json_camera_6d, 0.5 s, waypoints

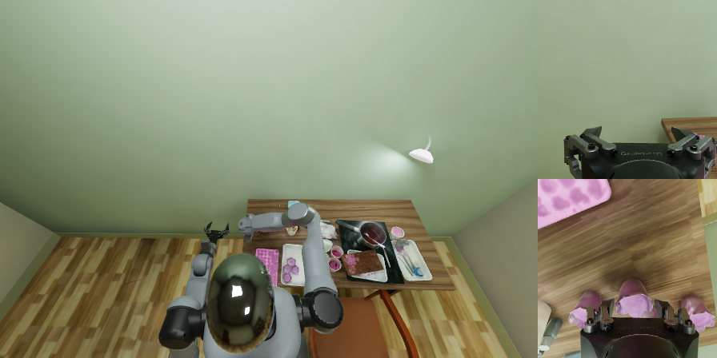R -43 319 1379, 22 24 95, -91 -31 29, 61. L -297 263 1263, 9 -54 84, 100 6 -7, 102. Camera 1289, -3 -65 -76
{"right": {"position": [-0.043, 0.319, 1.379], "rotation": [-0.361, 0.921, -0.146, -0.905, -0.309, 0.292], "gripper": 0.061}, "left": {"position": [-0.297, 0.263, 1.263], "rotation": [0.008, -0.840, -0.542, 0.996, 0.057, -0.074], "gripper": 0.102}}

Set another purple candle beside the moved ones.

{"right": {"position": [-0.016, 0.322, 1.310], "rotation": [-0.473, 0.836, -0.278, -0.861, -0.372, 0.348], "gripper": 0.062}, "left": {"position": [-0.297, 0.263, 1.263], "rotation": [0.008, -0.840, -0.542, 0.996, 0.057, -0.074], "gripper": 0.102}}
